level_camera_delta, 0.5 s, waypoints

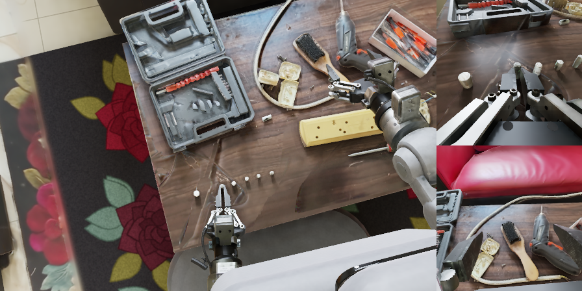R 268 1079 334, -28 59 76, 94 0 35, 88. L 12 1260 79, -4 41 91, 100 0 5, 9. Camera 1274, 0 99 14, 100 0 0

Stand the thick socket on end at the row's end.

L501459503498486479511
